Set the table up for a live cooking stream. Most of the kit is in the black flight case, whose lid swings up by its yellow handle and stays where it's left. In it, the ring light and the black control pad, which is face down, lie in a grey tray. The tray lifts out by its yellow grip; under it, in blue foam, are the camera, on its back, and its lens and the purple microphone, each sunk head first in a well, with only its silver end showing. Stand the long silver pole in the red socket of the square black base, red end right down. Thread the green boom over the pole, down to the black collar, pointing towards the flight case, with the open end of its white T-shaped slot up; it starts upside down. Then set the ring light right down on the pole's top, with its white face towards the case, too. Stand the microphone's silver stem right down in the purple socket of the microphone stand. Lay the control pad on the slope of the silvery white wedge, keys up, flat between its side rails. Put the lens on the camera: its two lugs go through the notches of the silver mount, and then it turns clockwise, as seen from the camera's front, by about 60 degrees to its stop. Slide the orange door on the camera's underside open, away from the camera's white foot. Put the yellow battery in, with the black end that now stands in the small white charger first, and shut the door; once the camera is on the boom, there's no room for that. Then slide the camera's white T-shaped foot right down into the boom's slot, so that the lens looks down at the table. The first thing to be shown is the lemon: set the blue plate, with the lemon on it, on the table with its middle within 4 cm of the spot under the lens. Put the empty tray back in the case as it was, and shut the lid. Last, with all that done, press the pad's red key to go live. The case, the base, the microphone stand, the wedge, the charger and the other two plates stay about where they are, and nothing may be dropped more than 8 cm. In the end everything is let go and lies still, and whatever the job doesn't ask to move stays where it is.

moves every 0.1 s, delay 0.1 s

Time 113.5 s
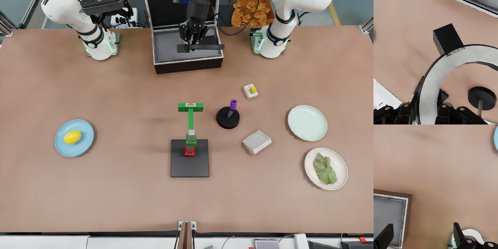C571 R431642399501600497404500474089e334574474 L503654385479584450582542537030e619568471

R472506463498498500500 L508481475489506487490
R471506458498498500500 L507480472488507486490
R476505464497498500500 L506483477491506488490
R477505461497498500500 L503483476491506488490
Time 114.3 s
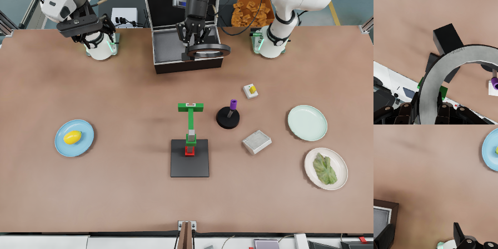C571 R417643382502600498404502471089e335574473 L504645373487575435592535521030e616568469

R476504457498498502500 L500484472492506486490
R474504453498497502500 L499482469491506484490
R478503460498498502500 L499485475494505487490
R476503459499498502500 L497485473494505486490
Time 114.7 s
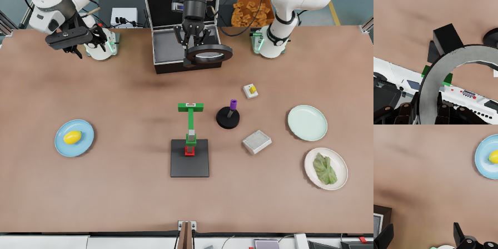C571 R411644372503600499405502469089e338572469 L503640365491569428595527513030e614567464

R475503457499498503500 L497483470493505485490
R472503453499498503500 L496482467492505484490
R476503460498498503500 L496485473495504487490
R476504459498498503500 L494485471495504487490
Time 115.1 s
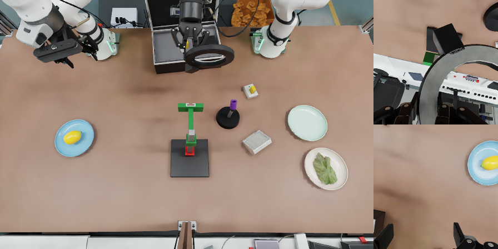C571 R404644362502600501405503467089e342570465 L502636358495563422598517508030e612567456

R475504457498498503500 L494483468494504486490
R471504454499497502500 L493481465493504484490
R475503460499498502500 L493485472496503487490
R483503472 L491486469497503486490
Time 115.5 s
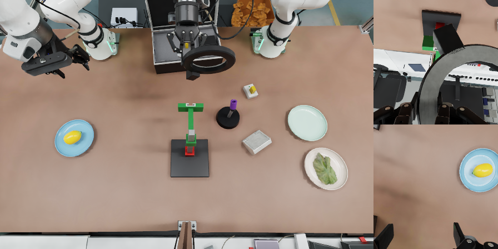C571 R397645351502600501406502465089e346568460 L500631349499555417600507504030e611568444

R493502484 L489484466496504484490
R498501492 L488481463494504482490
R499501495 L486480460494503482490
R499500496 L486481458494503481490
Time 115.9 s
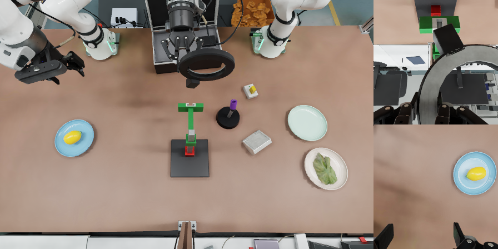C571 R395645347500600501406501465089e349567457 L496626337504547412600493500030e608573429

R499501497 L485480457494502481490
R499501497 L490485468497501485490
R498501499 L490484468497501485490
R499502500 L490481465495501483490
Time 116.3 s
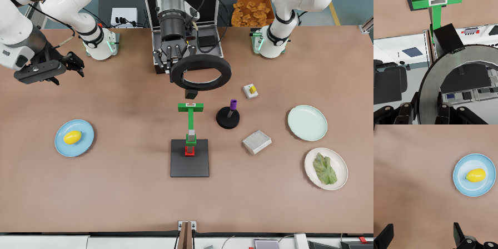C571 R394645346501600500406501465089e349567457 L492622326507541409598481499030e601579420

L489476460494501481490
L492481469496500484490
L492486466497500485490
L492487462496500485490
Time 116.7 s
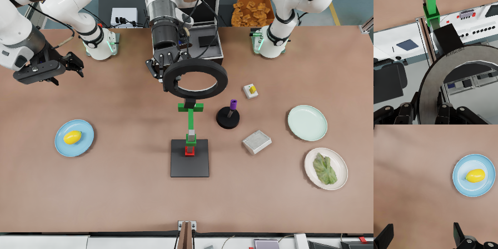C571 R394645346500600500406500465089e349567457 L488618317510533406595470499030e596584415

L493486459496500485490
L497490469498499488490
L499496473500498491490
L502499476501498493490
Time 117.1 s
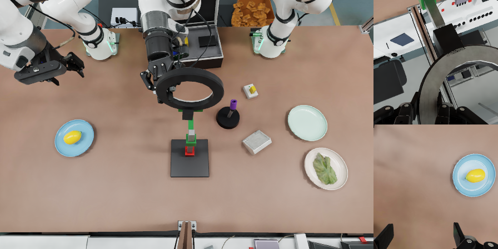C571 R394646346500600500406500465089e350567456 L485616306511527404592461500030e591590411

L503500476501499493490
L504500478501499494490
L503499481501500494490
L502498484501500495490
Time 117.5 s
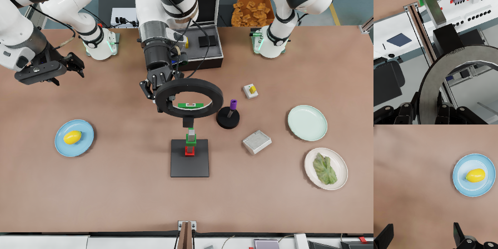C571 R394646346500600500406500465089e350567457 L485618300514527405591460502030e588594408

L501497486501500495490
L501496486501501495490
L501496487501501495490
L501496486501501495490
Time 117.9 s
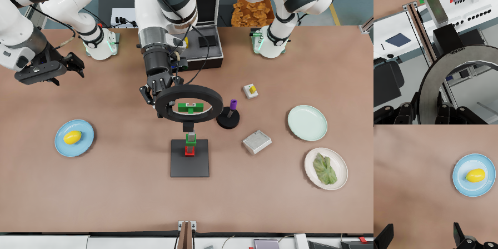C571 R394646346500600500406500465089e350567457 L485620297514526405591459502030e587596407

L502496489501501495490
L502495491501500495490
L502494494501500495490
L502493495501500495490
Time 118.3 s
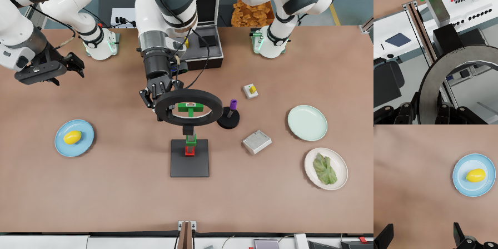C571 R394646346500600500406500465089e350567457 L485620295514526405591459502030e586597407

L503493496501501495490
L504493496501500495490
L504494496501500496490
L503497497501500497490
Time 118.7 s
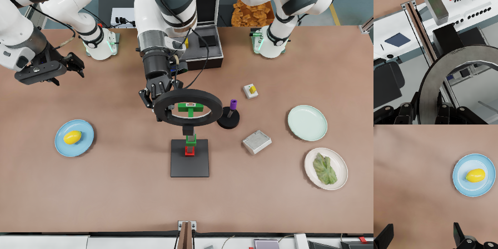C571 R394646346500600500406500465089e350567457 L485619294514526404590457501030e586598406

L502500499
L501502500
L501503501
L501502501
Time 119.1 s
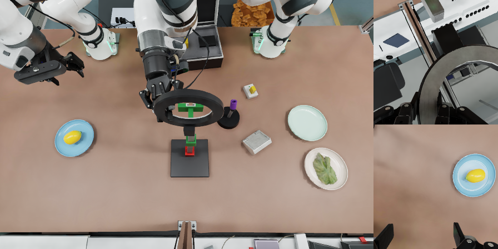C571 R394646346500600500406500465089e349567457 L485618294514526405589455501030e586598406

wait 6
L503503501501499501490
L504506501
L505508500502499502490
L506511500503498503490
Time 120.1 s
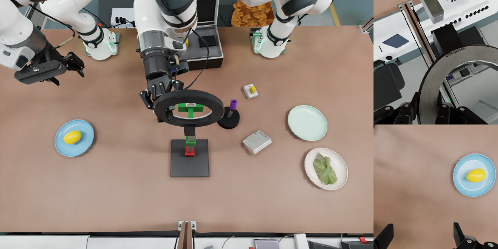C571 R394646346500600500406500465089e349567457 L485619294515526405589455501030e586598406

L508513500503498503490
L508514500503498504490
L506512500503498503490
L505510501502499503490
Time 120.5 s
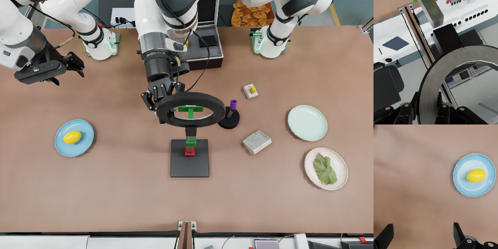C571 R394646346500600500406500465089e349567457 L487620293516528405590456502030e586598406

L504507502501499503490
L503506502501499503490
L503506502
L503506502
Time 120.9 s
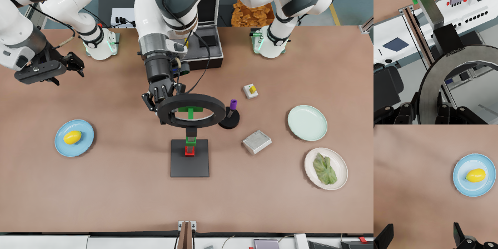C571 R394646346500600500406500465089e349567457 L487621293516529406590456502030e586598406

L503505502
L503503501
L502501501
hold
